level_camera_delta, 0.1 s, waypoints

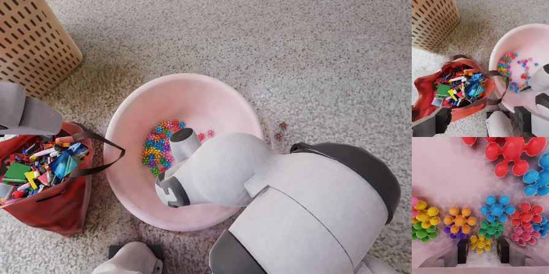R -3 851 38, 23 83 -51, 92 -1 40, 35. L -354 430 133, -2 100 -1, 100 2 1, 77. Camera 871, 0 96 27, 100 0 0

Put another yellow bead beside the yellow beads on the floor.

R500499498500500501501 L500500500500500500501
